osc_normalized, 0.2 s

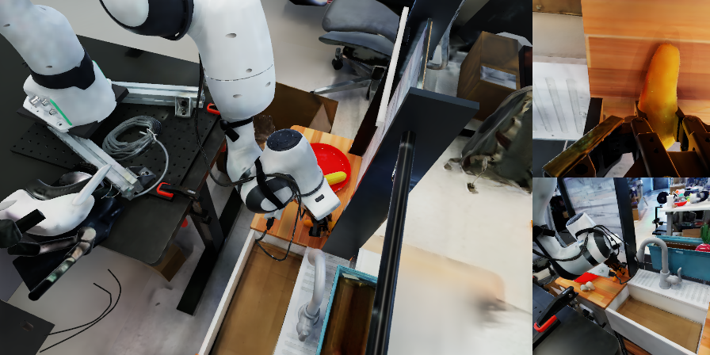R 653 4 121, 41 1 -91, -9 100 -3, 25. Camera 625 -376 914, -20 50 -84, 93 37 0

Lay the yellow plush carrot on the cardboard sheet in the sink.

[0.001, 0.000, 0.004, 0.000, 0.000, 0.000, 1.00]
